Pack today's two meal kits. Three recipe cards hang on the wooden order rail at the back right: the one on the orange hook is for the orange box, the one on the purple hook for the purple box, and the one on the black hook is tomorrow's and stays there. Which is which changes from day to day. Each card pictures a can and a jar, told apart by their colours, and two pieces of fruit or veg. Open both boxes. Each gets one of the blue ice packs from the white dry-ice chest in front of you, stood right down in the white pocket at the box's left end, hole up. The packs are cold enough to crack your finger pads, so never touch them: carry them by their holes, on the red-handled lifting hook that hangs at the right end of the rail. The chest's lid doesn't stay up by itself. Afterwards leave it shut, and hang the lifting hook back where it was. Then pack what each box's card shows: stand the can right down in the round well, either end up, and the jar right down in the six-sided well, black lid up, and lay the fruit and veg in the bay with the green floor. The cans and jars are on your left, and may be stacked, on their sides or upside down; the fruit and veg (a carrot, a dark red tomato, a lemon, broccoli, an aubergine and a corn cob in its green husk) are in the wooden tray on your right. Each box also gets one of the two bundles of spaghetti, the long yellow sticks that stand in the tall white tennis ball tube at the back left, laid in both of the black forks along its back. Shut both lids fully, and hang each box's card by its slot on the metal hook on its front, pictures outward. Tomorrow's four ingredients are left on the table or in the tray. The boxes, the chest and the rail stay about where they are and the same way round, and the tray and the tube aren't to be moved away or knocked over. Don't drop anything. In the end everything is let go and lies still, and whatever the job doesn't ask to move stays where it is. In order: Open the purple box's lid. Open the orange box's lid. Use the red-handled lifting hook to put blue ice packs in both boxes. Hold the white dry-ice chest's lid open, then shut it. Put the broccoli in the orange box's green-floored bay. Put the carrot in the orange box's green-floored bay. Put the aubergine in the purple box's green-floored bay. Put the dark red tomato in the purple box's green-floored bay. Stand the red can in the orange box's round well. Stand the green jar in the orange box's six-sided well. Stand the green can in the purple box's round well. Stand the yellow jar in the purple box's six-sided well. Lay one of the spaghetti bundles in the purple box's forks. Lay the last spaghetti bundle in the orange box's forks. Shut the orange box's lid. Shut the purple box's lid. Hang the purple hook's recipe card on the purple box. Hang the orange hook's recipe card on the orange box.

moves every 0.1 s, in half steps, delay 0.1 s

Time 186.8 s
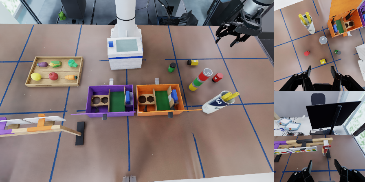C564 R317628281504581441400500493080 L624621377500600500404500529075

R507508504499498502500
R530530518503492505500
R565566542506482508500
R606608576511468513500
R644644614514454516500
R676670656518442519500
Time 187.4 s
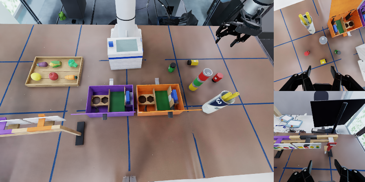C564 R324634285506582443401497486080 L624621377500600499404500529075

R643638633514452516500
R657644666514444516500
R667646699516436517500
R634614666513448514500
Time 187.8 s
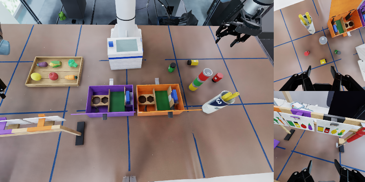C564 R343652302511586451407492464080 L624621377500600499404500529075

R647618704515440512500
R604582654512454509500
R618586695514444510500
R625582730514436508500
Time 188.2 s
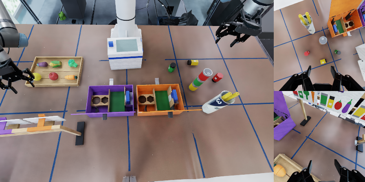C564 R360666323517590459418490443080 L624621377500600500404500529075

R602564693513448506500
R605556720514440504500
R600542733514438504500
R577530688512450503500
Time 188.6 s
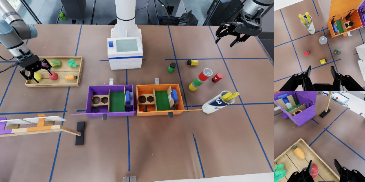C564 R374675348523592469435492425080 L624621377500600500404500529075

R574520697512448501500
R565510691513450499500
R560502688513450497500
R551496669511456497500
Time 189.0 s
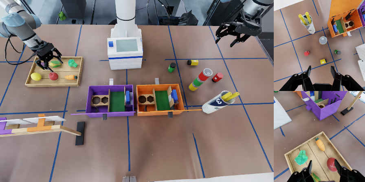C564 R384678372529594480453495412080 L624621377500600500404500529075

R536492630509466498500
R523494587506478500500
R511496551504486499500
R504498526502492501500
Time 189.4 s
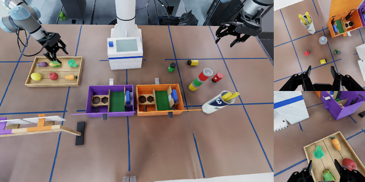C564 R389677389532594488467500406080 L624621377500600500404500529075

R501500513
R498500506
R499500504
hold
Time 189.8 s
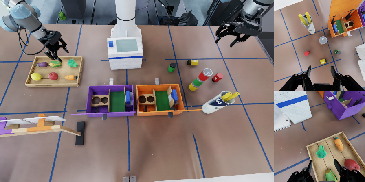C564 R389677391532594490469500405080 L624621377500600500404500529075

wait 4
R502506499500504500500
R504510499500508500500
R511522499501510498500
R515532498501512498500
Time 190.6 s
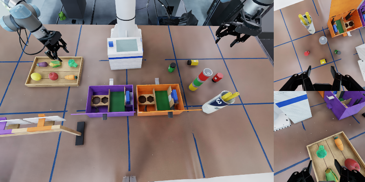C564 R389677391532594489468500405080 L624621377500600500404500529075

R519538499501512498500
R519534499501510498500
R519536497500508500500
R518538496
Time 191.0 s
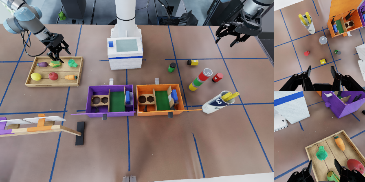C564 R391681391532594488464500407080 L624621377500600500404500529075

R518542494
R518546494
R519546492
R516540494
